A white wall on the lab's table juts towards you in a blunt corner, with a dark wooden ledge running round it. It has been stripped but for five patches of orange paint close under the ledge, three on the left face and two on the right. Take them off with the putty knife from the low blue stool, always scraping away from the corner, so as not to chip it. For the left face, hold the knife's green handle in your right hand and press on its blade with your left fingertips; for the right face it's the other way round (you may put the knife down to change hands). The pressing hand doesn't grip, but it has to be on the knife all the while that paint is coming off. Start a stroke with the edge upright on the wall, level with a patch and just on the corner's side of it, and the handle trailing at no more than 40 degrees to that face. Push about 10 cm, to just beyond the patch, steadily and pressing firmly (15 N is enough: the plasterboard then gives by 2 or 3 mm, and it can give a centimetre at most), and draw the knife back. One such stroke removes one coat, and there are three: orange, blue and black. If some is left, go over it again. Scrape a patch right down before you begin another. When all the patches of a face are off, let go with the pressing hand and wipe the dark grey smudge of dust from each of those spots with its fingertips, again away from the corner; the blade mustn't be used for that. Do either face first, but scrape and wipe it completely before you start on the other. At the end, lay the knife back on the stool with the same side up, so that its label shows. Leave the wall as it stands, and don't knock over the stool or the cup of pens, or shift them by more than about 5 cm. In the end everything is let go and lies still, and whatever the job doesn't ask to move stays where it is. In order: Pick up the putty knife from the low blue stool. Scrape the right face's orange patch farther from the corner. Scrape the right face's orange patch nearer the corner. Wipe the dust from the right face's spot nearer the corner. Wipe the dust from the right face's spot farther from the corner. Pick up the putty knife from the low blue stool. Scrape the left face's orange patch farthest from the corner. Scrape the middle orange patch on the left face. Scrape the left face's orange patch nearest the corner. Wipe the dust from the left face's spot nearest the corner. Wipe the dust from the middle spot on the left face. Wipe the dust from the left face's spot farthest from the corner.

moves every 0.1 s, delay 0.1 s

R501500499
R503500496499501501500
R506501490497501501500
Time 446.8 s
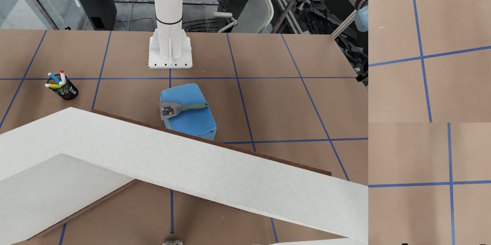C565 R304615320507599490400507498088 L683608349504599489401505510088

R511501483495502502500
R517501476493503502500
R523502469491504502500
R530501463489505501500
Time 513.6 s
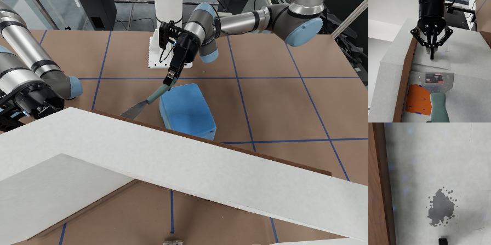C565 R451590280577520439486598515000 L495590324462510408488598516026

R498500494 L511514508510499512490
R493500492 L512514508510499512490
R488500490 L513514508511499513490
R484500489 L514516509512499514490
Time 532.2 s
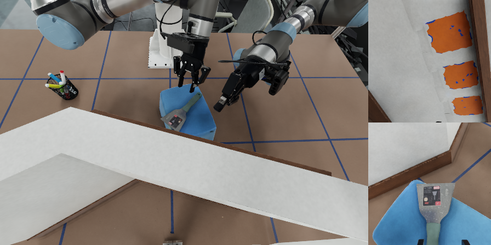C565 R510619342484587453421517559051 L531594308435523428470405497001

R517503509502502506500 L502494492504498505500
R516503508502502505500 L502495493503498505500
R515502508502501505500 L502495493503499504499
R515503508502501505500 L502495493503499504499
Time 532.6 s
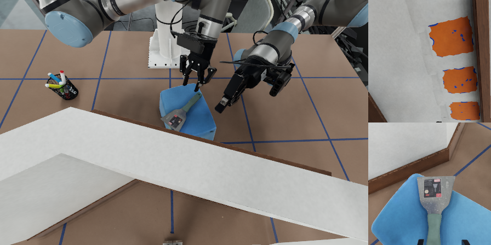C565 R514620345479586455421512560051 L531593306435522427475404493001

R514502508502501505500 L502495493503499504499
R514502507501501504500 L502495493503499504499
R513502507501501504500 L502495494503498504499
R512502506501501503500 L501496494502498504499
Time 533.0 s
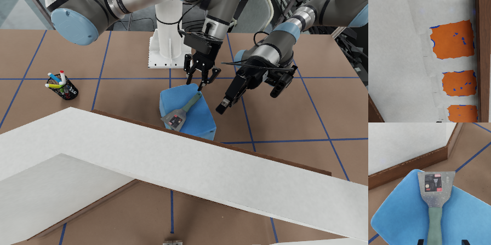C565 R518621346475586456421508561051 L532592305435522427478403490001

R511501506501501503500 L501496495502499503499
R510501505501501503500 L501496495502499503499
R509501505501501503500 L502496495502499503499
R508501504 L501497496502499503499
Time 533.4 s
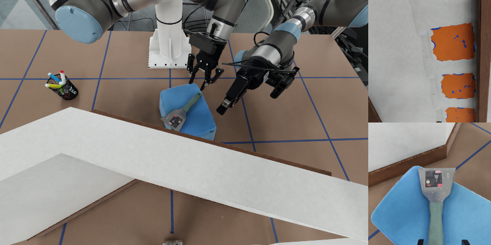C565 R520621348472586457421505562051 L532591304435522427481403488001

R508501504 L501497496
R507500504501501502500 L501497496
R507500503 L501497496
R506500503 L501497496501499501499
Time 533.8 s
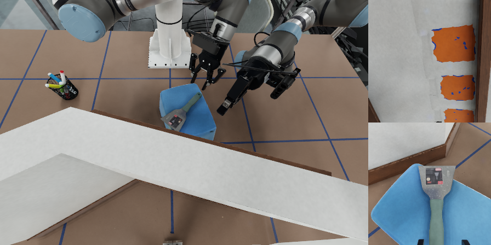C565 R522622349470585457422503562051 L532591304435521427483402487001

R505500503 L501498497
R505500503 L501498497
R505500502501501501500 L501498497501499502499
R505500502 L501497497
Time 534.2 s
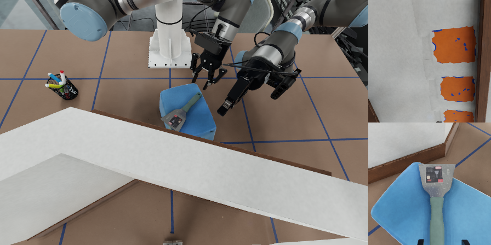C565 R522622349469585458422502562051 L532590303435522427483402486001

R505499502 L501497497
R505499502 L501498498
R505499502500500501500 L501499498
R505500502 L501499498501500501499
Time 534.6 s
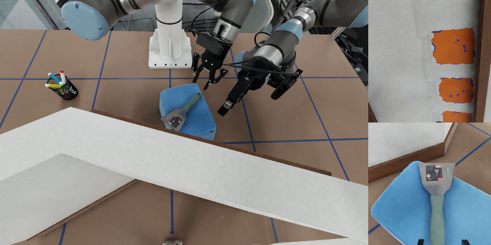C565 R523622350468585459422501563051 L532590302436521426485402485001

R505500502500500502500 L501499498
R505500502
R504499502
R503499501
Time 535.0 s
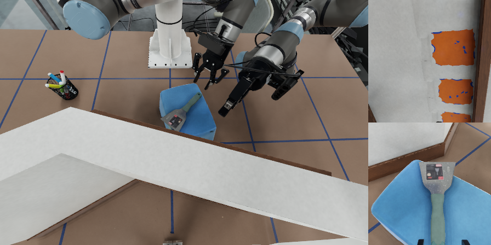C565 R524623350467585459422500563051 L533589302435521427486402485001

R502498501
R501498500
R501498500
hold
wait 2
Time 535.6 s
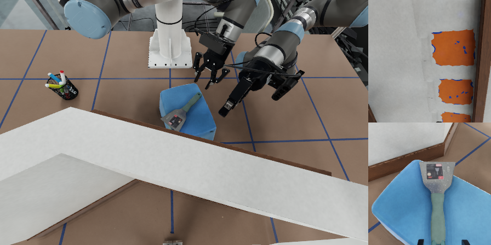C565 R525622350466585459422499563051 L533589302435521427486402484001

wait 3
R497505497
R495509493
R493513490500501500500
R490517487
R489519487
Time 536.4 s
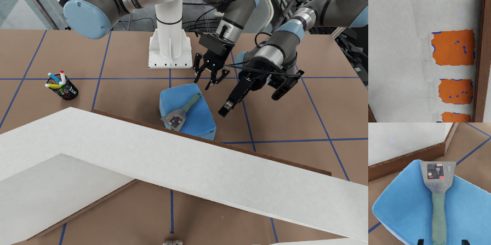C565 R525623350467585459422500563051 L533589302435521427486402485001

R490519488
R490519489
R491518490
R492517491
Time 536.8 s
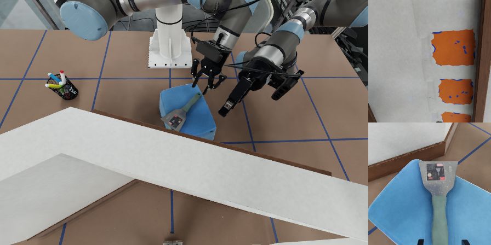C565 R523627347466585459423500563051 L533589302435521427486402484001

R493514492501501500500
R494514494
R495513495
R496513497
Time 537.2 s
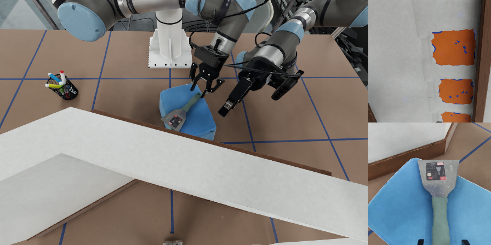C565 R521631345466585459423500564051 L532589302435521427486402484001

R497512497
R497511498
R497510498
R497510498
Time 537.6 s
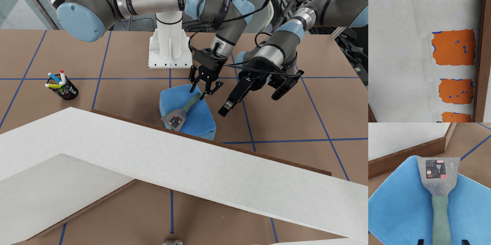C565 R521633345466585460423500564051 L532589302435521427486402484001

R498509499
R498509499
R498508499
R498508499
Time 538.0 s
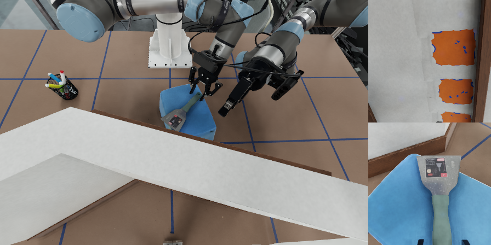C565 R521635345466585460423500564051 L532589302435521427486402484001

R498507500
R498507500
R498507500
R498507500
